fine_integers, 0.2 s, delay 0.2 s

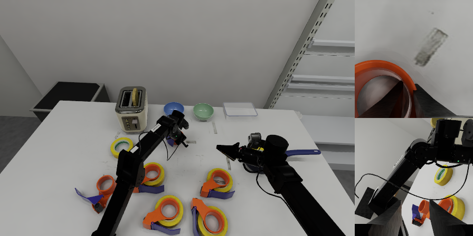R 307 -114 265, 35 93 -9, 44 -25 -86, 31. L 511 30 36, 33 -32 -89, -78 -62 -7, 12. Camera -65 38 802, 70 2 -72, 4 -100 2
30717,-11370,26481,-16982,-1419,-6726,3136,51141,2977,3609,26136,-12927,6793,1195

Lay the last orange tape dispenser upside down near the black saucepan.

30689,-11342,26487,-16979,-1427,-6718,3204,49177,3615,7573,25964,-12042,6272,0
